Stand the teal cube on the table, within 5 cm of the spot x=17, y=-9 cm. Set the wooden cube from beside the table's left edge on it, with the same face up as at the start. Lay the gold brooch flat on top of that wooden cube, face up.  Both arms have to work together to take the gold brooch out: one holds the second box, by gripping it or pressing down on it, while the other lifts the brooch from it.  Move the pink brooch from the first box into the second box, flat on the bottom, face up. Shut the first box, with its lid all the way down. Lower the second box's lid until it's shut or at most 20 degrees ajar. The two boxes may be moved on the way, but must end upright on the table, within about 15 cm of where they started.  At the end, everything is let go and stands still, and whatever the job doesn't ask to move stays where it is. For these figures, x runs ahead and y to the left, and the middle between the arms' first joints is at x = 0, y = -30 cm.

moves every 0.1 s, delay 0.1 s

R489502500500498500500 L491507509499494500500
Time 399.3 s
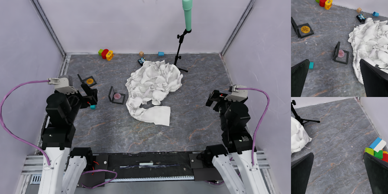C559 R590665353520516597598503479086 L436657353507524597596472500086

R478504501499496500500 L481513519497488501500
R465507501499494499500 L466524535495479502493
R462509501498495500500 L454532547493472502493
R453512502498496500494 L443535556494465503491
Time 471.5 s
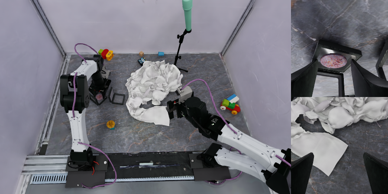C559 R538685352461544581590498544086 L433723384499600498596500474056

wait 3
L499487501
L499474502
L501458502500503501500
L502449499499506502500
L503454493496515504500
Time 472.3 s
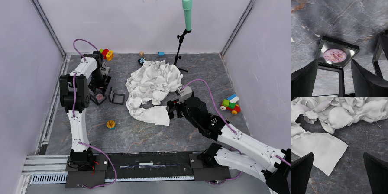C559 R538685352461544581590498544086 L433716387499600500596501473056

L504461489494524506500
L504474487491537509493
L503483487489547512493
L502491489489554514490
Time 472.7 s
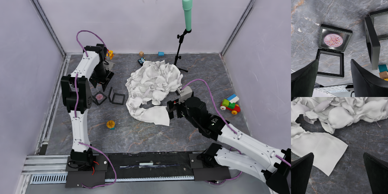C559 R538685352461544581590498544086 L437705388495600500589504454053

L501496491488557515495
L500497493489559515492
L498498494489559516495
L498498495490558515492
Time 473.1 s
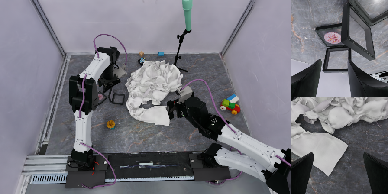C559 R538685352461544581590498544086 L441705386481598495553506416043

L500492501494557513500
L502487507498549510495
L503485509500541507500
L501486511502527505500
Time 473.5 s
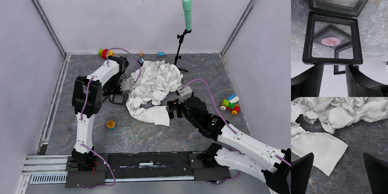C559 R538685352461544581590498544086 L444709383468595496506498400036

L497489508502517503500
L495488506503510502500
L495488504503506501500
L495487502503504501500
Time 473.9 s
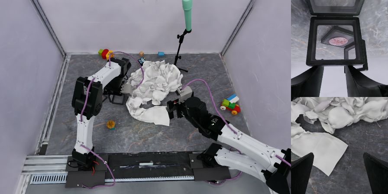C559 R538685352461544581590498544086 L445709385466594501490497401036

L496486502503503501500
L496487501502503501500
L497491500
L498497499
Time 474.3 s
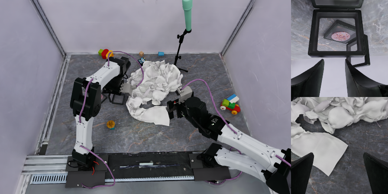C559 R538685352461544581590498544086 L444706386466594505487500401035

L498502498
L499503498
L499503498
L500503498
L500503498
L500502498
L499502498
L499502498
L500502499
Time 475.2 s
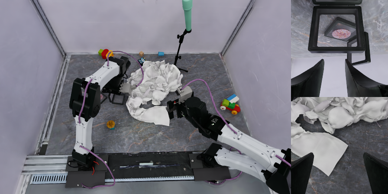C559 R538685352461544581590498544086 L444705386465594505485500401035

L500502499
L500502499
L500502500
L500502500
L500502500
L501502500
L501502500
L501508499
L501514497
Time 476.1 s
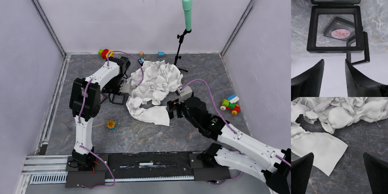C559 R538685352461544581590498544086 L444705385465594505485500401035

L506515496
L512513498
L519508502503499498500
L523506502504499498500
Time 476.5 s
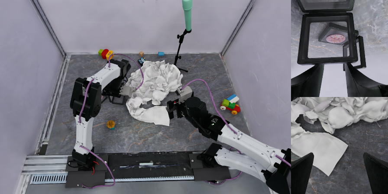C559 R538685352461544581590498544086 L444708383464593502485496401035

L525506501504498497500
L528509501503498496500
L530513500501498491500
L532515500500497485500
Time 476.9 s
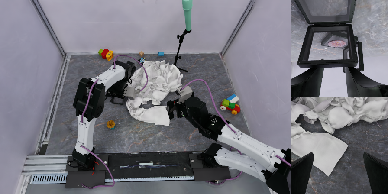C559 R538685352461544581590498544086 L449710382463593503484497401035

L532515500500497480500
L533516501500497477500
L530516502500498475500
L526515501499498473500
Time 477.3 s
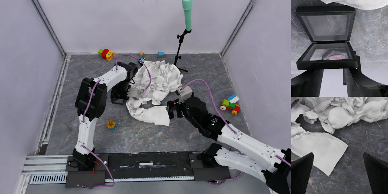C559 R538685352461544581590498544086 L456715381475597500485497401035

L524514503500499477500
L521513506502499480500
L518505508504500485500
L517503507503500487500
